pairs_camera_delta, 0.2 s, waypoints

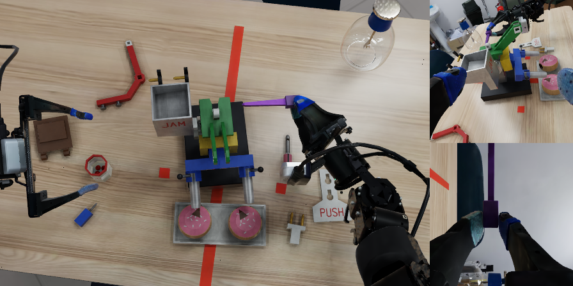R 134 -66 823, -57 -79 25, 4 -33 -94, 13. L -173 12 695, 98 -8 17, 8 100 -2, 91. Camera 895, 0 -32 -95

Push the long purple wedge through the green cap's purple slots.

R: position x=-8 y=-1 z=-1 rotation rx=+1.8 ry=+1.0 rz=-2.1 grip=-13 | L: position x=+0 y=+0 z=+0 grip=+1
